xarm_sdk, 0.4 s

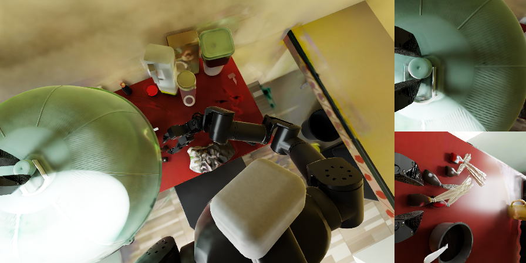R 361 166 53, -3 74 -67, 100 4 0, 43. L 354 420 547, 1 -3 -100, -95 -31 0, 37. Camera 207 68 958, 18 -8 -98, -40 -92 0
right.set_servo_cartesian([360.6, 166.2, 52.6, 179.7, -48.1, 92.7])
right.set_gripper_position(399)
left.set_servo_cartesian([354.5, 420.4, 546.6, 179.9, -1.9, -72.0])
left.set_gripper_position(341)

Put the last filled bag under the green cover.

right.set_servo_cartesian([362.9, 161.5, 65.0, 179.1, -47.9, 93.2])
right.set_gripper_position(401)
left.set_servo_cartesian([354.4, 420.4, 546.5, 179.9, -1.9, -72.1])
left.set_gripper_position(0)
